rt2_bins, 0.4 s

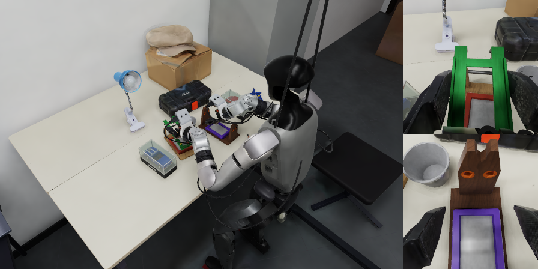R 362 -31 59, 70 3 -71, 5 -100 1, 78. L 409 155 105, 94 -11 -31, -13 -99 -4, 59. Camera -321 718 961, 50 -50 -71, -70 -71 0

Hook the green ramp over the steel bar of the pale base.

0 128 128 128 128 128 128 14 128 122 114 125 132 118 202
